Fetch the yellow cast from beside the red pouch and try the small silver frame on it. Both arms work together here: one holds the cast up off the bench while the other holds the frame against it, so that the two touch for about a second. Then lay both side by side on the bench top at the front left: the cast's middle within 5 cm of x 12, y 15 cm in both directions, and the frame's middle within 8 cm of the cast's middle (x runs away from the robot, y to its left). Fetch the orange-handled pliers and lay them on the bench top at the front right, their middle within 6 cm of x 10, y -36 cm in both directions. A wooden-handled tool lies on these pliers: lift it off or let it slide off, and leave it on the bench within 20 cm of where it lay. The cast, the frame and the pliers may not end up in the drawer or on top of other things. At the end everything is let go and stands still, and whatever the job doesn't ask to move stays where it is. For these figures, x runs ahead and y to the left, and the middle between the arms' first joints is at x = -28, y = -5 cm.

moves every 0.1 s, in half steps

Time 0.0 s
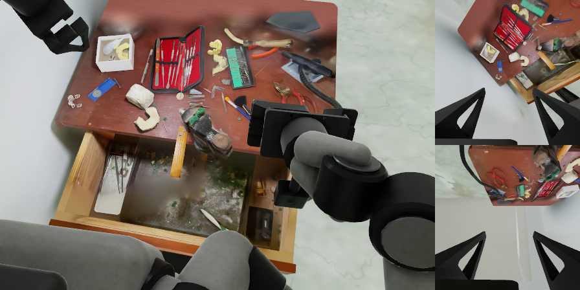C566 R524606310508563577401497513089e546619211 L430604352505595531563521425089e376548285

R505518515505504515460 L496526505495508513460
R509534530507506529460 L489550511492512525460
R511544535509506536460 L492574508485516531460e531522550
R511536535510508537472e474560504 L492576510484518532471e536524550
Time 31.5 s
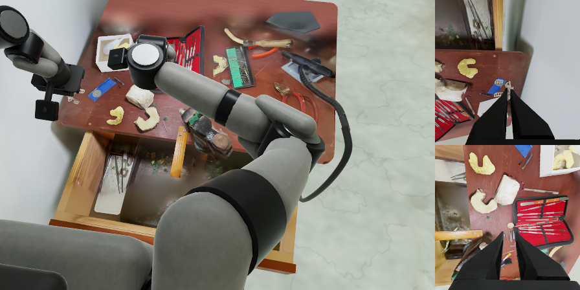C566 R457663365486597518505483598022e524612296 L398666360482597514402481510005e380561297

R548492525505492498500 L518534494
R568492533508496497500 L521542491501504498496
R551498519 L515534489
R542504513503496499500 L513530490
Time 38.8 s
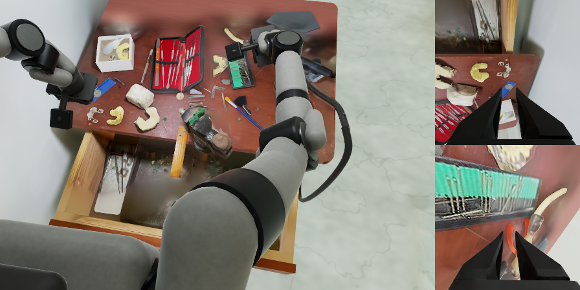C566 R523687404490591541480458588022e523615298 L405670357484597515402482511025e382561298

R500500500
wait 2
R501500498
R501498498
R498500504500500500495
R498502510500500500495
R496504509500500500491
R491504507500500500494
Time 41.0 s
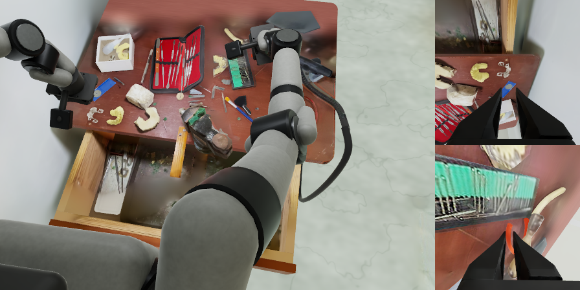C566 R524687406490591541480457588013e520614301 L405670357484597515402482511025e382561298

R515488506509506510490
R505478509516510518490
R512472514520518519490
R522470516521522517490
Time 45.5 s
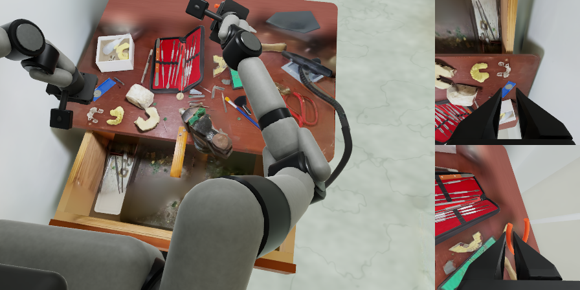C566 R495658410474562574543439567013e529628287 L405670357484597515402482511025e382561298

R530514445500498480490
R533518432500496478490e549510447
R526518454500498485490e529510462
R522522453497496486490
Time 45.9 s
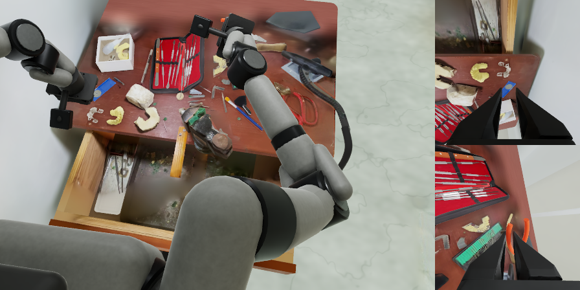C566 R499660400479564574535435567013e536629280 L405670357484597515402482511025e382561298

R525522441497496481490
R531516433498494480490
R526514454499496487490
R530518454497498488490
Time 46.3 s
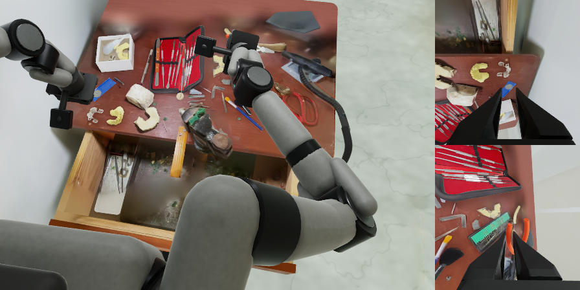C566 R503663388483568571525433570013e544625271 L405670357484597515402482511025e382561298

R532516444497494486490
R538514436496492483490
R531514457496496490490
R529510458497496492490e522488464
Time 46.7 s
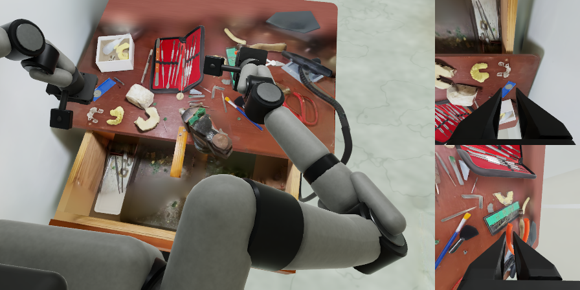C566 R509666378486572568517434573013e550620263 L405670357484597515402482511025e382561298

R530508450497492492490e528478455
R542516437493492491490
R534518456492496492490
R532508461497496492490
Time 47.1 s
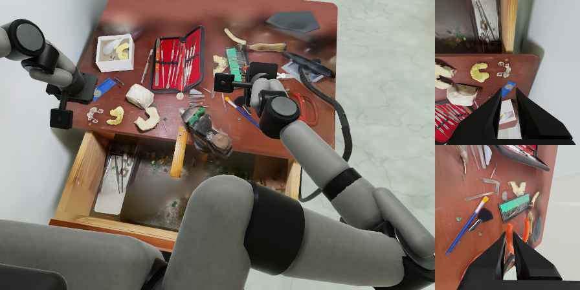C566 R515669367487576564510437577013e556614256 L405670357484597515402482511025e382561298

R532506450497492492490
R546508441496492490490
R535512458495496491490
R530512459494494493490
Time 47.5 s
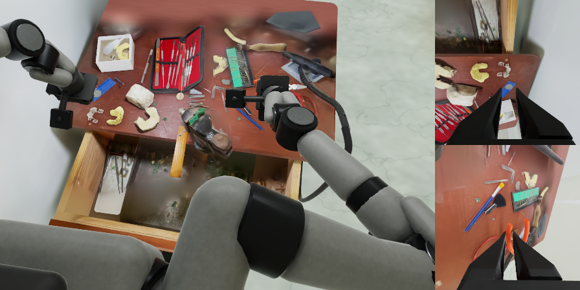C566 R522670358488579560503439580013e560603250 L405670357484597515402482511025e382561298

R531506452496492494490
R546510441494492489490
R533508462497496492490
R529508462496494494490
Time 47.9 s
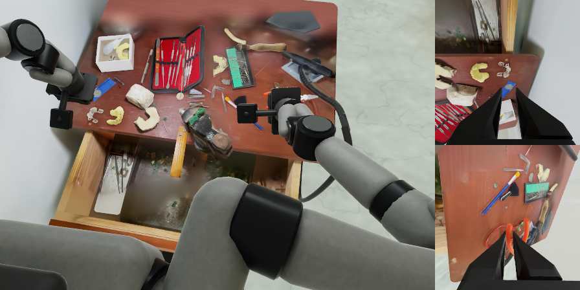C566 R529671349489581557497442582013e561590247 L405670357484597515402482511025e382561298

R530510450494492493490
R538512446493494491490
R537512448495494491490
R535514443494492493490
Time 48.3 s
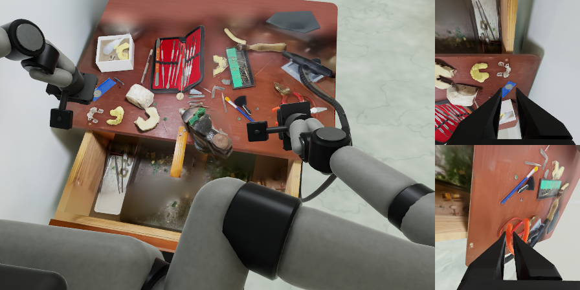C566 R535674338490584553490447584013e560580246 L405670357484597515402482511025e382561298

R526510459494494493490
R516520468493498495490
R507534464493498497490
R503546458491498496490
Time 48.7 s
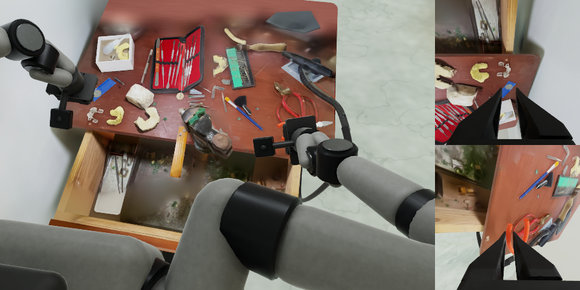C566 R538679330492588547487452587013e559576245 L405670357484597515402482511025e382561298

R498546464491498496490
R497538481493498497490e503532493
R499534493492500499490e504536495
R500512511
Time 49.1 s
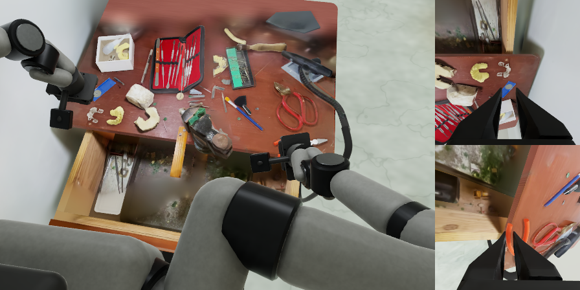C566 R536687325491591540486459590013e560581244 L405670357484597515402482511025e382561298

R504494517
R507496505502500496514
R508498506502500496510
R507498505501500498507
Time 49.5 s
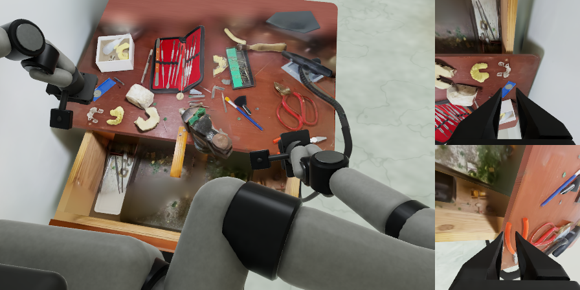C566 R536687326492591541486458590022e560582244 L405670357484597515402482511025e382561298

R505498504
R506498502
R504500502
R504482502
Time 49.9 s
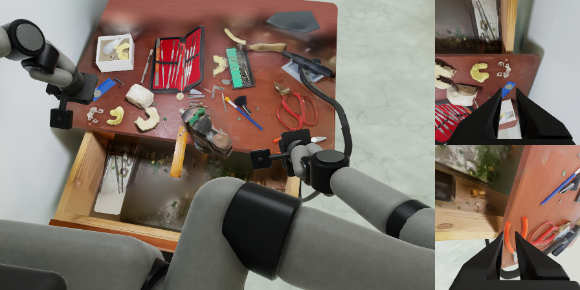C566 R537686326492591541486458590021e560580244 L405670357484597515402482511025e382561298

R506462502
R507444503
R501440503
R500446500
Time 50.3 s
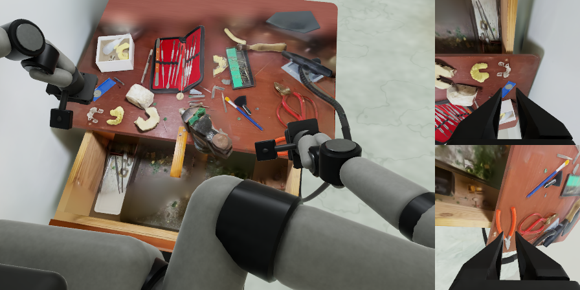C566 R539676328493591542485457589021e558573243 L405670357484597515402482511025e382561298

R501452498
R497474497
R495492496
R492502494
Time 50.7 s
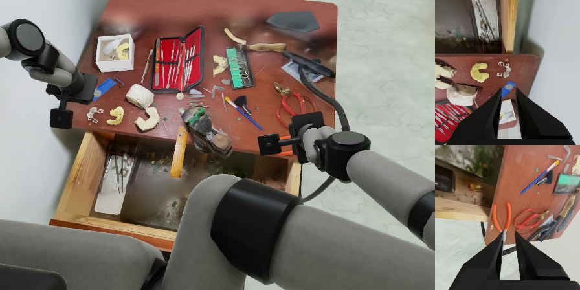C566 R540671328494590542485457589021e556568242 L405670357484597515402482511025e382561298

R492504494
R492504494
R492502494
R493502495
R495502496
hold
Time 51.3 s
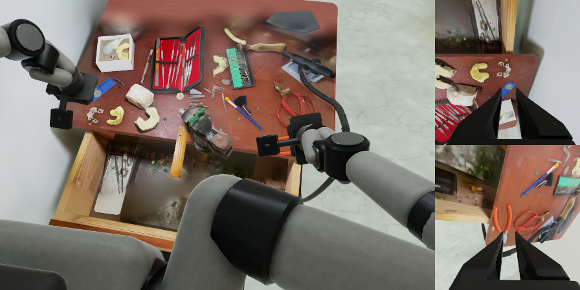C566 R539671328493591542485458589021e556568242 L405670357484597515402482511025e382561298

hold
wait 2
R494500530502502496509
R486498559504502495509
R484496554505502498506
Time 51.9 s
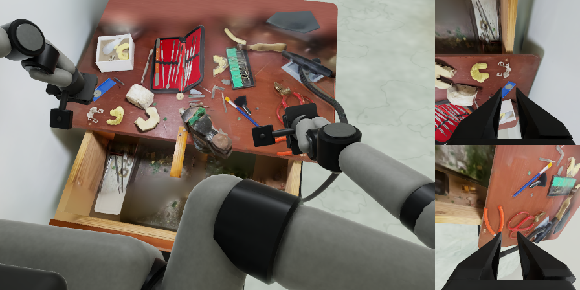C566 R536669334494590543485456589029e558574244 L405670357484597515402482511025e382561298

R487504547502504496500
R495506559501506492500
R484500578505504493500
R490504545
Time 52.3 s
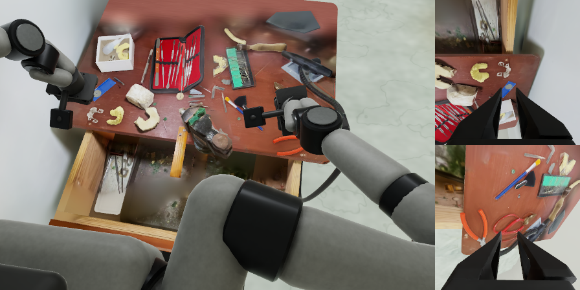C566 R534669346498590544485456589029e560587248 L405670357484597515402482511025e382561298

R490506545501504498500
R494504560502506494500
R484498578504508495500e489582541
R487500547e489544530
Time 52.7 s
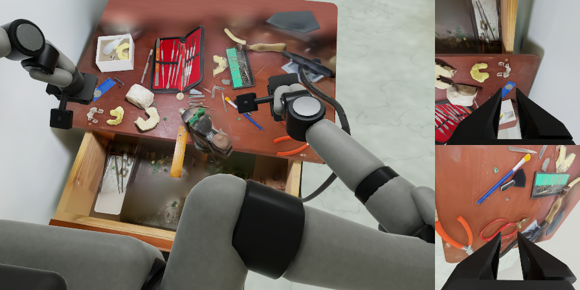C566 R531672355502590543488457590029e559600253 L405670357484597515402482511025e382561298

R488488554505504498500
R494484571507506494500
R486492579506508496500
R482492579505508498500
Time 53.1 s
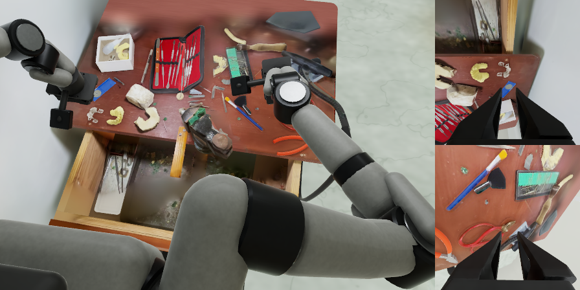C566 R529671368506589546489455589029e555609261 L405670357484597515402482511025e382561298

R482492579505510498500
R485490565505508498500
R482490564505508498500
R486490570503510497500e455536555
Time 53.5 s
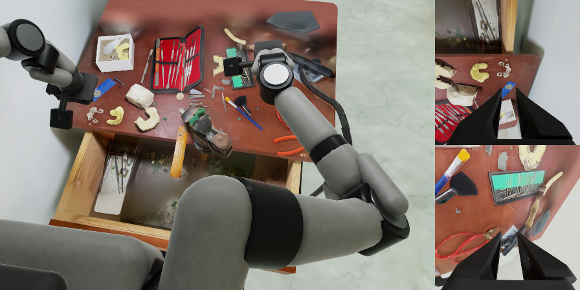C566 R527670380511588547493454588029e548616271 L405670357484597515402482511025e382561298

R490492550503506499500e467528538
R486490548504504500500
R494492556503508497500
R489490563503508497500
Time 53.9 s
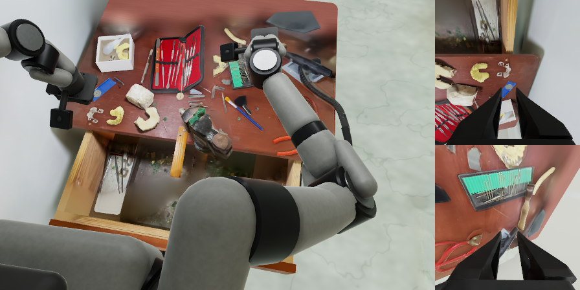C566 R525670391514587548497452588029e541620279 L405670357484597515402482511025e382561298

R480486559505506498500
R485490552503506497500
R487494547503506499500
R488496543
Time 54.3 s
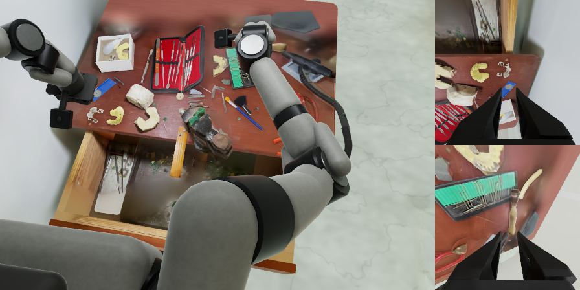C566 R522670400516586548500452588029e533621287 L405670357484597515402482511025e382561298

R489496541503504499500
R496500535505504498500
R496506531
R500516520
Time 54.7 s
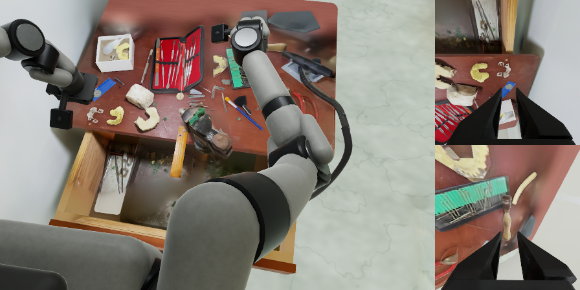C566 R521672405517586548501451587029e527621292 L405670357484597515402482511025e382561298

R503518514
R502516510
R501516507
R502510505
